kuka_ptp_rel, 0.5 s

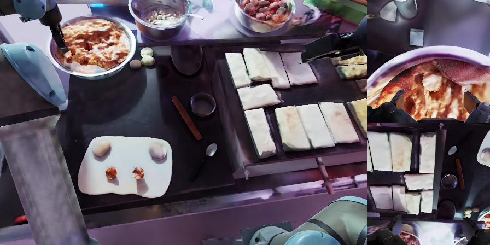R joints -70 -54 -113 -77 81 17, 376 -362 713, 45 1 -89, -2 100 0, 88. L joints -80 -147 -49 -75 90 85, 844 313 334, 0 0 -100, 97 26 0, 88. Camera 89 2 1056, 43 -14 -89, -15 -99 8

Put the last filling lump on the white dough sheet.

R: GRIP(87.6)
L: PTP_REL {A1 0.07, A2 -0.33, A3 -0.08, A4 0.27, A5 0.06, A6 -0.38}
L: GRIP(55.6)
